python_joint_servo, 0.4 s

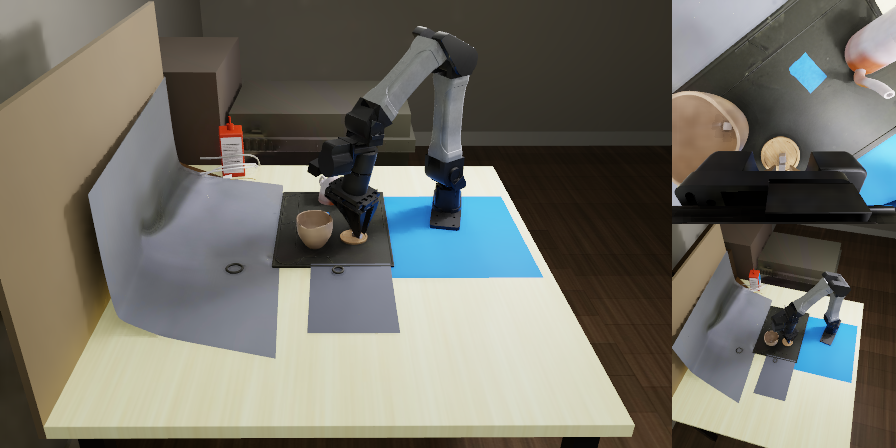R joints 46 91 53 -48 14 71, 182 186 27, 22 -11 -97, -43 -90 0, 20. Camera 1 1437 723, 16 -87 -47, -98 -19 0
arm.servo_j([0.797, 1.586, 0.931, -0.834, 0.237, 1.233])
arm.gripper.move(0.020)

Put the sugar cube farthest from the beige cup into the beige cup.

arm.servo_j([0.796, 1.600, 0.933, -0.831, 0.235, 1.232])
arm.gripper.move(0.021)
